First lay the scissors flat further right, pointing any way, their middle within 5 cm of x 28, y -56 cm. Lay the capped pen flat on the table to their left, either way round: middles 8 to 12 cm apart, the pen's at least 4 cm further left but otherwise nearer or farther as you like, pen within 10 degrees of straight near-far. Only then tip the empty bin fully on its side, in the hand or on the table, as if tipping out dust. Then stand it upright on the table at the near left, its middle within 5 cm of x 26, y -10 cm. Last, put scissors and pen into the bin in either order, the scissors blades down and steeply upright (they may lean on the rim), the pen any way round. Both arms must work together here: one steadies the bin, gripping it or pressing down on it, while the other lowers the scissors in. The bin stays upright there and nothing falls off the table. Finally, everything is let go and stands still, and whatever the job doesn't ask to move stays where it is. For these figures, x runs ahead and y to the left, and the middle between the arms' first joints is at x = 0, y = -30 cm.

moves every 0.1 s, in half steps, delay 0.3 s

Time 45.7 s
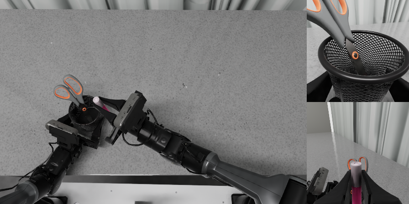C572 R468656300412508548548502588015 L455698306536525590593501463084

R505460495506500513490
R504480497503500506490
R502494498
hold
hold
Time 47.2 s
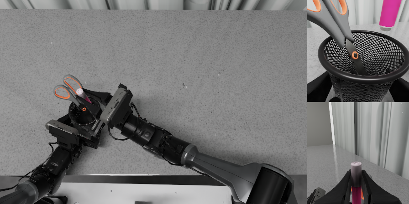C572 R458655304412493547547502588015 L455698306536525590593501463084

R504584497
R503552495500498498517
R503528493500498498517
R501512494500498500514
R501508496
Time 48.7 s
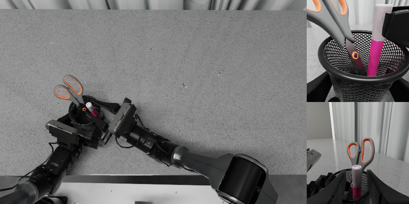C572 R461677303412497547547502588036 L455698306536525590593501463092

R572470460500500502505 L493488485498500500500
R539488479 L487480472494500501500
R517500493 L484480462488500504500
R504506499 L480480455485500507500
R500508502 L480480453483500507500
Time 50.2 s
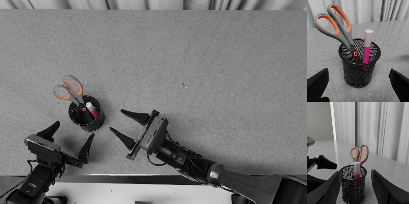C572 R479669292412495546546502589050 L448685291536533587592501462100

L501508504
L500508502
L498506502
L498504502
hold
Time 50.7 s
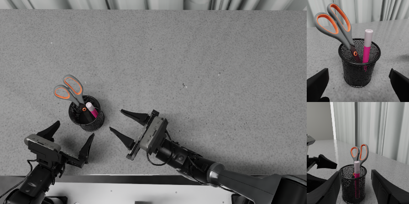C572 R479670292412496547546502589050 L449685291536534587592500462100

hold
hold
hold
hold
hold
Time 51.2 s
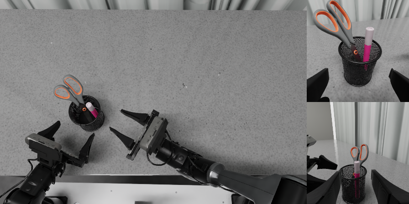C572 R479670292412496547546502589050 L448686291535535587593500462100

hold
hold
hold
hold
hold
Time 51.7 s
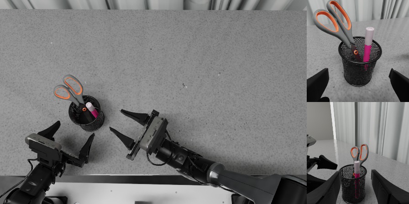C572 R479670292412496547546502589050 L448686291535535587593500462100

hold
hold
hold
hold
hold
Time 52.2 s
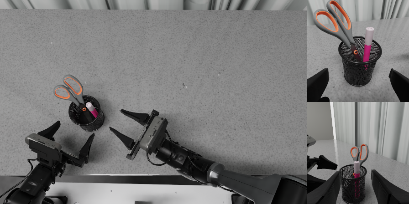C572 R479670292412496547547502589050 L448686291535535587593500462100

done
